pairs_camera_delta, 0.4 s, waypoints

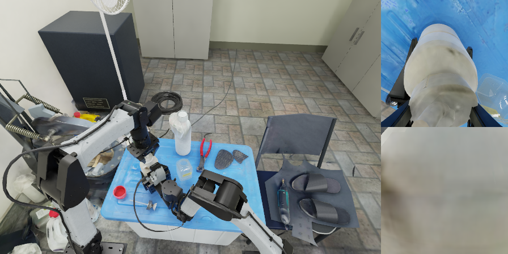R -176 181 834, -61 -57 55, 79 -48 38, 73. L -169 118 755, 2 67 74, 68 -55 48, 44. Camera 791, 2 -69 -72

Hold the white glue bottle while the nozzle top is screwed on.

R: position x=+1 y=+0 z=+3 rotation rx=-0.5 ry=+0.3 rz=+0.1 grip=-40 | L: position x=-3 y=+10 z=+7 rotation rx=-2.0 ry=+6.8 rz=+8.7 grip=-7
